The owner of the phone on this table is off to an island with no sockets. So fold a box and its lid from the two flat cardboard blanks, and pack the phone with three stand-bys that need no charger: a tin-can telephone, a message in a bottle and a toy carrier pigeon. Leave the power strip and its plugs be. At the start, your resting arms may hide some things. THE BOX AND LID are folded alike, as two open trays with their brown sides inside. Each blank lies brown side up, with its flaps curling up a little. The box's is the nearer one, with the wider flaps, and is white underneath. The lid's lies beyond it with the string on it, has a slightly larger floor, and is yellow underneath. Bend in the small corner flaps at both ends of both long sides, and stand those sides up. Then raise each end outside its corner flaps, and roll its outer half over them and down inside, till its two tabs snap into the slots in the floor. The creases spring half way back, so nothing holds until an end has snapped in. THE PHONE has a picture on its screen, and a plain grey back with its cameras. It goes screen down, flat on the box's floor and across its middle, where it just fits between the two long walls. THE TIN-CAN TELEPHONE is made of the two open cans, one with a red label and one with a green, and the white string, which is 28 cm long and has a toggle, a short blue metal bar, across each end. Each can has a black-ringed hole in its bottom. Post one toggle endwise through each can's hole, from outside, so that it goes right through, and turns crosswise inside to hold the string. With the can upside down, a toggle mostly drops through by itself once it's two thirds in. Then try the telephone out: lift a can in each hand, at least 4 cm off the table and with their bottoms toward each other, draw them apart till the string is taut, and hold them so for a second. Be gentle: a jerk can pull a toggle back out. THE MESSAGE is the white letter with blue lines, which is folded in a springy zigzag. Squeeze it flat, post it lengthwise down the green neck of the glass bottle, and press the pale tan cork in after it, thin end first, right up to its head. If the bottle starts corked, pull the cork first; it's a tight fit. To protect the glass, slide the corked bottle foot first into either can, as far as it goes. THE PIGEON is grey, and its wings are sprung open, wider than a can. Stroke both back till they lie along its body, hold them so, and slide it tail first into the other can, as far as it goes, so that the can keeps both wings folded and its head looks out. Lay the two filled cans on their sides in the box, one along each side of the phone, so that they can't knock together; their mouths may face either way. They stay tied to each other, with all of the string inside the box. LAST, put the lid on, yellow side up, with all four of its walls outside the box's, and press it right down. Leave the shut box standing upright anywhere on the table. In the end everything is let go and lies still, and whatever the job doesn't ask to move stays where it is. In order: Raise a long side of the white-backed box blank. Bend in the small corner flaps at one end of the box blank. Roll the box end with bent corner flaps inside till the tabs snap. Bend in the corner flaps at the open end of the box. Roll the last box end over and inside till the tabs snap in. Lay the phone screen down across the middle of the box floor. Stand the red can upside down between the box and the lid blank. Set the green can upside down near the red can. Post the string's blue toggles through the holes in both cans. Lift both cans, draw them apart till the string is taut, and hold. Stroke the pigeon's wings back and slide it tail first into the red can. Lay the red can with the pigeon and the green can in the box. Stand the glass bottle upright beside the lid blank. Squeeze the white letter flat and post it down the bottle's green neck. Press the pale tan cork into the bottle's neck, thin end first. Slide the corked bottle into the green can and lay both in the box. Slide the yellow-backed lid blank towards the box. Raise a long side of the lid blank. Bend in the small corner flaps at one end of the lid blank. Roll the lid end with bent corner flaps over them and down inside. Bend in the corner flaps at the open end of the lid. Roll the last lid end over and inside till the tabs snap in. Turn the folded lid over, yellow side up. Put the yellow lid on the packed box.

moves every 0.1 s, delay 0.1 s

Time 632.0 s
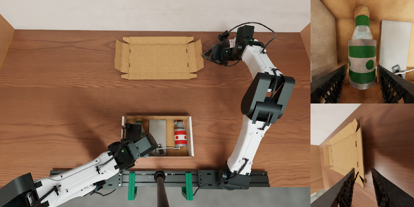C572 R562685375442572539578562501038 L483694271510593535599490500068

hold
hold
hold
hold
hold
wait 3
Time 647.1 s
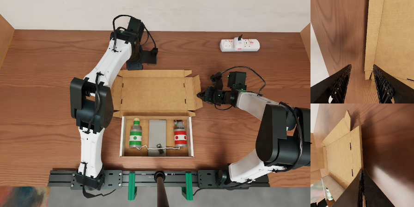C572 R552693327443574536579562497003 L480678360506596526504526404052

R502483507507500500498 L497516498496501500500
R503483507507500500498 L497516499496501500500
R503483507507500500498 L497516498496501500500
R503483507507500500498 L497516499496501500500
R503483507507500500498 L497516498496501500500
R503483507507500500498 L497516498496501500500
R502485506506500500498 L497516498496501500500
R502491504504500500498 L497516498496501500500
R500496502 L497516498496501500500
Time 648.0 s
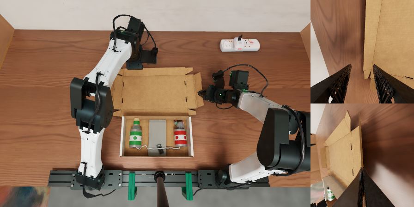C572 R552689328444573539579561500003 L480678360506596526504526403052

R500498501 L497514498497501499500
R500498501 L499509498
R500498501 L500504498
R500498501 L501504498
R500498501 L501504498
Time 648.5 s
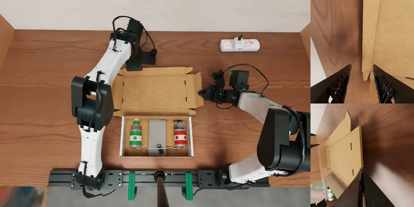C572 R552689328444573539579561500003 L479681360506597524503524403052

L501504498
L500504498
L500504498
L500504497
L500504497
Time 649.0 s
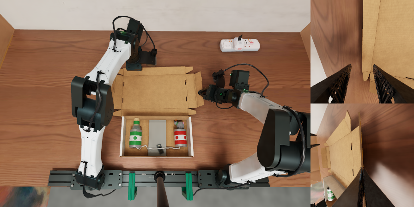C572 R552689329443572540579561501003 L479681360507597524503524403052

L500504497
L500504497
R500500500500500500528 L499504497
R500500500500500500528 L499504497
R500500500500500500517 L499504497
L499504497
L499504497
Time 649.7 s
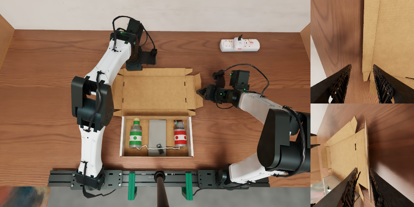C572 R552689329443572540579562501029 L479681360507597524503524403052

L499503498
hold
hold
hold
hold
R507488497499499498500 L500501500499500501500
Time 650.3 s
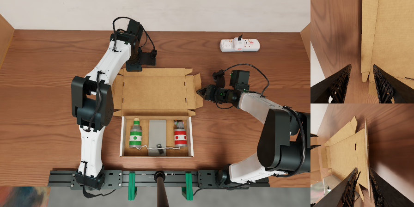C572 R552689329443572540579562501029 L479682360507597523503523403052

R515475494499499495500 L500503500
R515473500501498495500 L500502500
R506477525504497488490 L500504500498500501500
R497490537500497482490 L500505500497500501500
R492500542496498477487 L501506501497500501500
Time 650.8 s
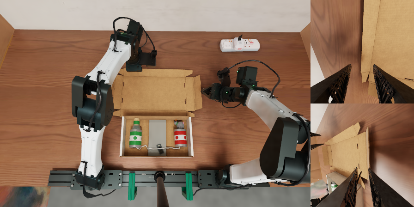C572 R555680330447576537583556501020 L479684359507597521503521402052

R490509542493499474492 L501502504
R493513542492501473491 L502499505500500500500
R495512544493502472495 L502498505499500501500
R501510532496503479500 L502497505
R502510529496503480495 L502499505
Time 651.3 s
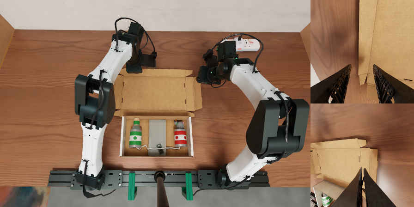C572 R548681343466590529594534504005 L479686359506598518503518402052

R502510526495503481495 L502498505
R498510530496502481500 L502498504500500500500
R499510520497502486500 L501498503
R501509517497502487500 L502498504
R501508516497503487500 L502497504
